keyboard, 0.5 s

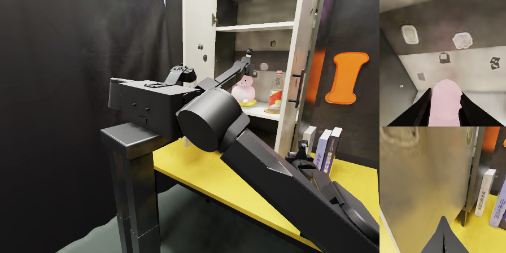R 419 411 785, 5 0 100, 100 0 -5, 0. L 352 110 1285, 49 17 86, 84 16 -51, 34. Base. Camera 663, 0 34 94, 100 0 0

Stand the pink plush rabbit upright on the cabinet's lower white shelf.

L> f3 z46
